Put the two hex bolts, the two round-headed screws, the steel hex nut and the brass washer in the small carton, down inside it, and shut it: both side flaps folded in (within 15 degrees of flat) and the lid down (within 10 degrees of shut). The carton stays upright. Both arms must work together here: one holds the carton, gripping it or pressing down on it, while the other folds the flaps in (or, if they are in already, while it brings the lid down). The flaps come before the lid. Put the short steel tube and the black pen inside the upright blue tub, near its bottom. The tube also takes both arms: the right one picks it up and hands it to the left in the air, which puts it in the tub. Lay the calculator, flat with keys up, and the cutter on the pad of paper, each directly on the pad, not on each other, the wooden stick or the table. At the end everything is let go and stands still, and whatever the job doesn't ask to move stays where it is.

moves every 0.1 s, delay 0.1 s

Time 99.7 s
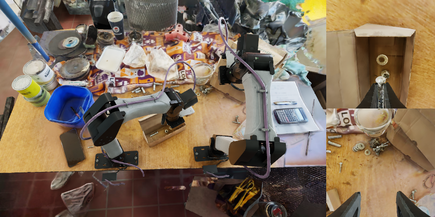C564 R563653358497588548600500507037 L511700327507599511549506413006

L509531510506501496500
L509522510506501496500
L508516511505501497500
L508511511505500497500
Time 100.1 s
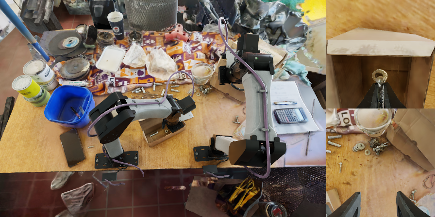C564 R563653358497588548600500507037 L511712327509599512549506413006

L506509511504500498500
L502505508504500499500
L501501508503500500500
L500498507503500500514
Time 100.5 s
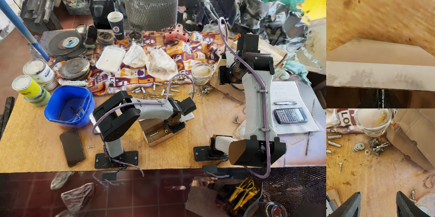C564 R563653358497588548600500507037 L513715329511599513549506413006

L499498506503500500510
L499497506503500500505
L498497506503500500500
L498498505
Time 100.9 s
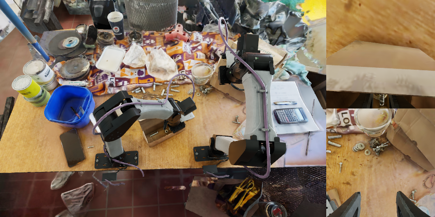C564 R563653358497588548600500507037 L514715329511598514549506413016

L498498503
L499498502
L499498501
L500497501
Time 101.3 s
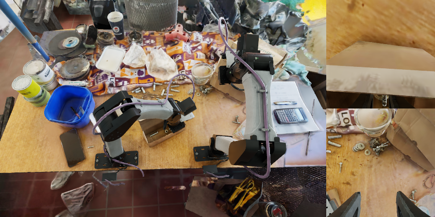C564 R563653358497588548600500507037 L513715330510598515548508413015

L500498501
L500497501
L500498500
L501498501
L500499500
